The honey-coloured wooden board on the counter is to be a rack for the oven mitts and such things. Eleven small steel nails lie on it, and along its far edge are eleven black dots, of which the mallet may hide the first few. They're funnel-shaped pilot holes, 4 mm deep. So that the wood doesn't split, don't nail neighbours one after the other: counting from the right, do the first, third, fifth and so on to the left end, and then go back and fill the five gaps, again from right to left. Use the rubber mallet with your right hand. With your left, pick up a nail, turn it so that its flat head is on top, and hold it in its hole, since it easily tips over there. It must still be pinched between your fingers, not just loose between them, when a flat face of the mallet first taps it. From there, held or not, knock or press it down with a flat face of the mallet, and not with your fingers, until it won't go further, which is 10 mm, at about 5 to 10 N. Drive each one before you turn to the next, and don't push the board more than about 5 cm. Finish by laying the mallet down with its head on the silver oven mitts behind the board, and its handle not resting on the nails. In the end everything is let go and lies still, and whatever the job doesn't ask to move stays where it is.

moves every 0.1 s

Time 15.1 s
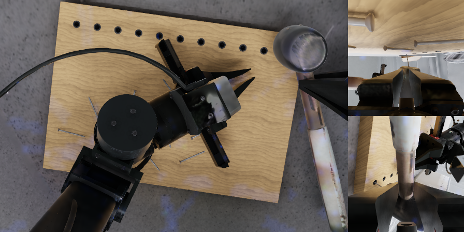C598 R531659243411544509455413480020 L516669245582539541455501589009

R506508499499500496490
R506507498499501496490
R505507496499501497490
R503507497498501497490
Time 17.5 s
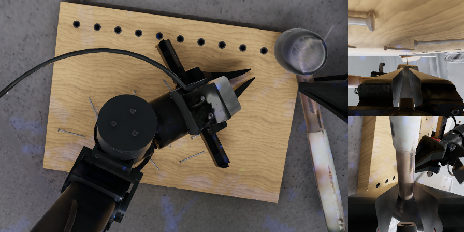C598 R531660242411545508454413482020 L516669245582540541456499590009

R504481502 L494495498515506517500
R503477502 L491495497523511528500
R499473503502500504490 L488498495528515535500
R491472506503498508490 L486503493529519538500
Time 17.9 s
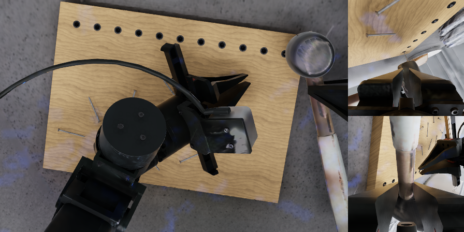C598 R534659241417556507444418487020 L513664244573554542477461589009

R484472509504497510490 L485506493528522540500
R483472509505497512490 L485507493525525540500
R485474507505498513490 L486506493523528539500
R487476505505499513490 L485507493521530539500
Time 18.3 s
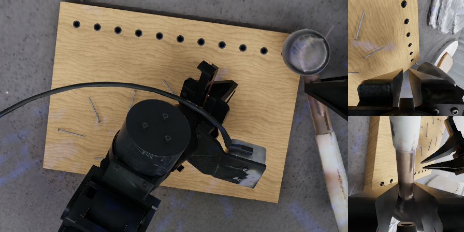C598 R533658241418558504442419487020 L509664242556572541531436570009

R489476506506499513490 L485508493519532539500
R489476507506499513490 L486508493516535538500
R489475507506499513490 L486509492514536537500
R489476506505499513490 L486510492511538536500
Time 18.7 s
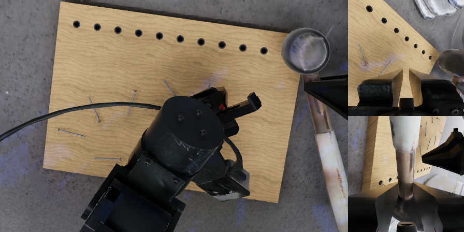C598 R532657242417556505444419485020 L507665240537585537581451531009

R490479504504499512490 L487511492509539536500
R492483503503499510490 L487514492507539534500
R494488501502500507490 L487516491505538533500
R496492500501500505490 L489515494502530526500
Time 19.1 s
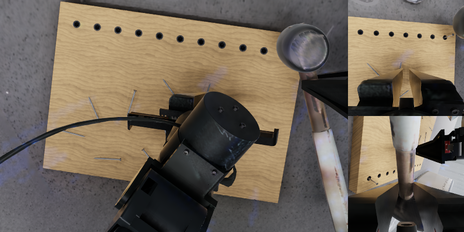C598 R531653243413550506450415482020 L505668239518593533598486484009

R497495500500500503490 L491514495500523520500
R498498500 L492511496499512512500
L493507497499505507500
L494504498499501504500
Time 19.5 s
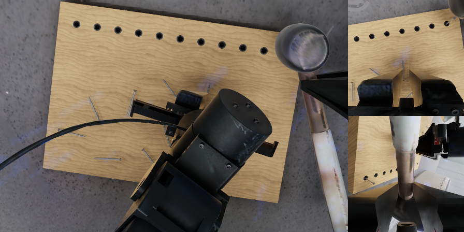C598 R530652243413548506451414482020 L505670238513594531595497469009

L495504498499500503500
L495504498499500503500
L495504498
L496503498
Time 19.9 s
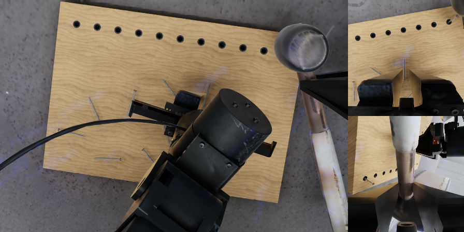C598 R530652243413548506452414483020 L504670238512595530595498469009

L498502499
hold
hold
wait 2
L500503500
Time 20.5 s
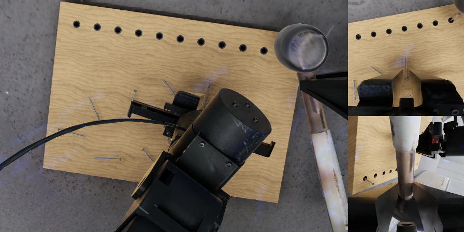C598 R530652243413548506452414483020 L503671237511595530595499469009

L499506500
L500505500
L500505501
L500505501
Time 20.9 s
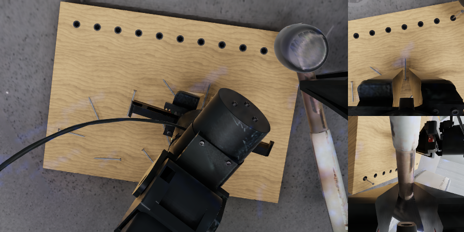C598 R530652243413548506452414483020 L503673237511595530595499469009

L500506501
L500506501
L500503501500500499491
L500502501500500500491
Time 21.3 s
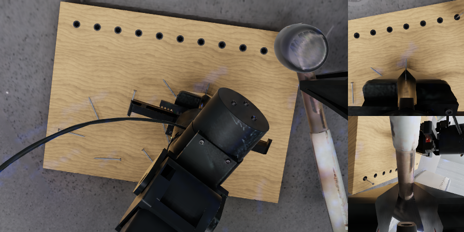C598 R530652243413548506452414483020 L503674238509595530595501469001

L501502500
L501502499
L500502499
L500502499
L500502499
L500502498
L500502498
L500502498
L500502499
L500502498
L500502498
L500498499
L500493499
L501491499499490492500
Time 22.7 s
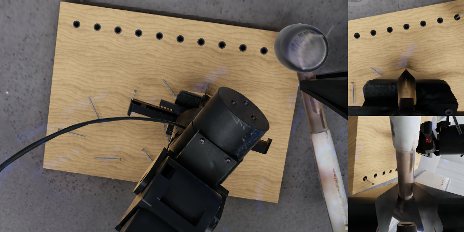C598 R530652243413548506452414483020 L502674237510595530595500470001

L502489501498481485500
L505488506497470475500
L508487509496462469500
L511487511493459466500
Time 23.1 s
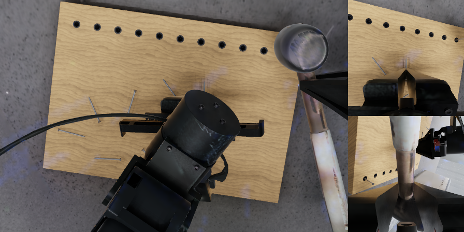C598 R530652243413548506452414483020 L502671239524591533596472507001

L512487512491460464500
L512487513488461463500
L513487514487462462500
L514487514484464461500
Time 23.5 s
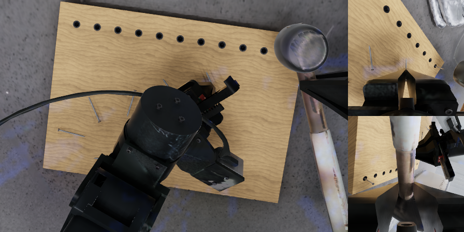C598 R530652243413548506452414483020 L504669242544581538561441554001

L514488514482465460500
L514490514479468460500
L514490514478470459500
L514490515475473459500
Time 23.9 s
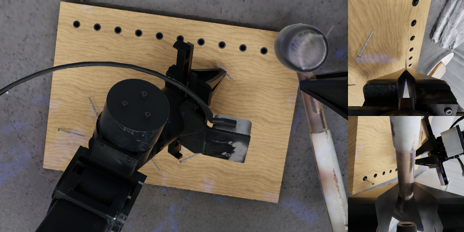C598 R530652243413548506452414483020 L507669247563565542503444583001

L514490515473476458500
L514492514472480460500
L514492513472483461500
R502499500495494500490 L512493510477488469500
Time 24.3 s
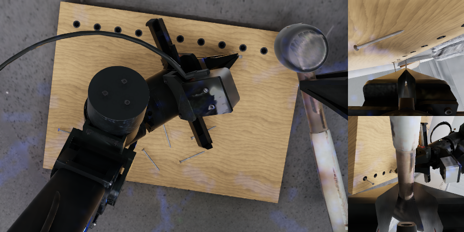C598 R530652243412548505452414482020 L512670251578546542461484591001

R503499500491488500490 L510495507483492476500
R502500495492490500490 L506494504491496486500
R501501491495495499490 L503493502497499493500
R501501494 L502493502500500497500
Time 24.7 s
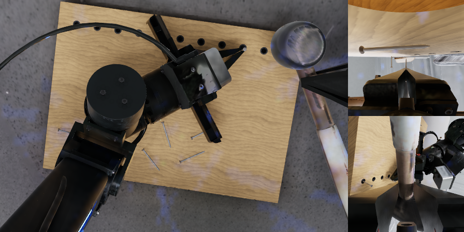C598 R530652243412547494455412484020 L513670252582539542454501589001

R502501497 L501494501
R502501498 L501495501
R502502498 L501495501
R502502498 L501495501
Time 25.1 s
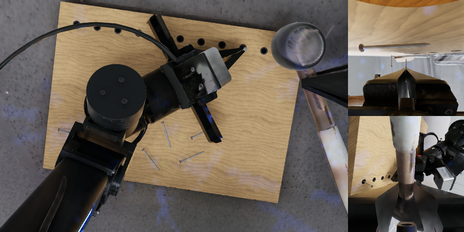C598 R530652243412547493454413484020 L514670252582539542454501589001

R501501499 L501496501
L500497501
hold
hold
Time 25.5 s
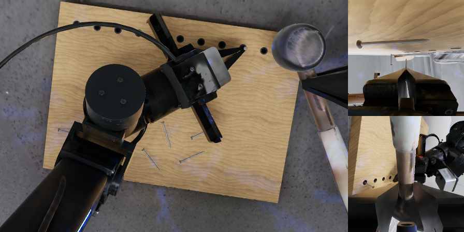C598 R531652243413548493453413484020 L514669253583538542454501589001

hold
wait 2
R495500500 L501503499500500501500
R490500501 L501506499499500502500
R484500503 L501508500
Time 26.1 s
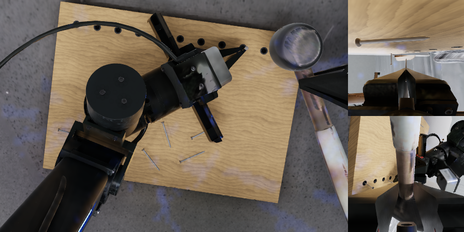C598 R529653243413548493453413485020 L514669253583538542455501589001

R480499504 L500511500499500503500
R486499504 L499511499
R488500504 L499510498
R489501504 L499509499
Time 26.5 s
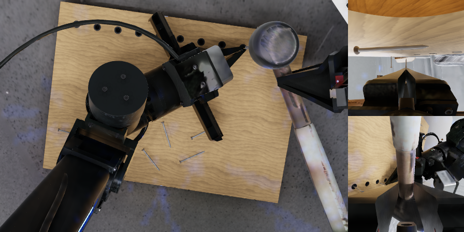C598 R523653244413549492452413485020 L514670253582539541455501589001

R488501504 L500509499
R490500503 L500508500
R492501503 L500507500
R493502503502500502490 L499506500
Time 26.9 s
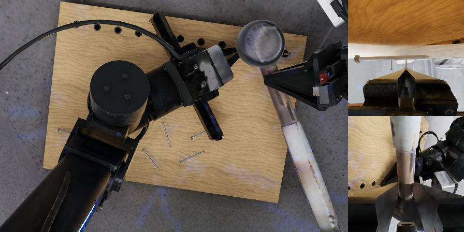C598 R520654244413549492452414484020 L514672253582540541455501589001

R494503503 L499507499
R495503502 L499506499
R497504501 L499506500
R498505501 L499505500
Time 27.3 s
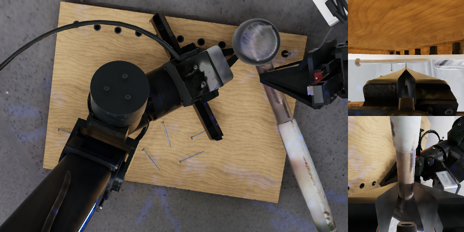C598 R519656244413549493452414483020 L514672253582540541455501589001

R498503501 L499505500
R498501501 L499505500
R498500501 L499504500
R498500501 L500503500
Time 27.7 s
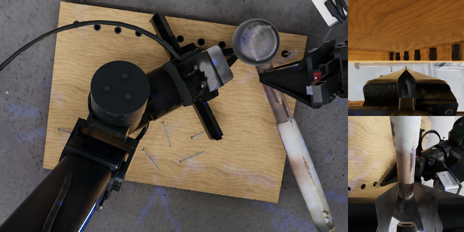C598 R519656245413549493452414483020 L514672253582540541455501589001

R498500501 L500503500
R498500500 L500503499
R498499500 L499503499
R498499500 L499502499
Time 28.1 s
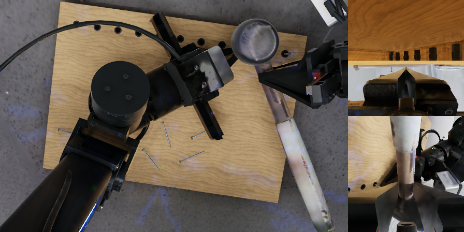C598 R519656245413549493453413483020 L514672253582540541455500589001

L500502499
L500502499
L500502499
L500502499
L500502499
L500502499
L500502499
hold
R501503499
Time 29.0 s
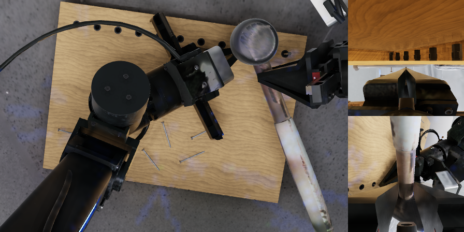C598 R518656245412548493454413483020 L514672253582540541455500589001

R502507498
R502507499
R502508498
R503508498
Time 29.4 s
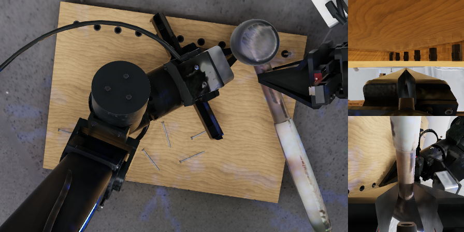C598 R519657244411545494456412483020 L514672253582540541455500589001

R503508499500500496490
R503509499500500496490
R503509499499500496490
R503509499499500496490 L499500499500500500514
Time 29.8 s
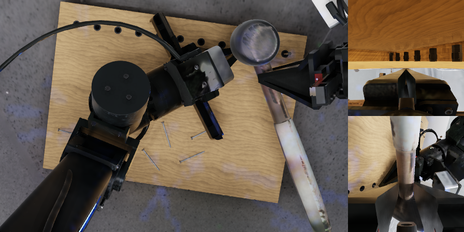C598 R519657244411545494457411483020 L514673253582540541455500589002

R503510499499500496490 L499500499500500500509
R503511499500500495490 L498498499501500499505
R503511499499500495490 L497491503503500498500
R504512499499500495490 L491489500503500498500
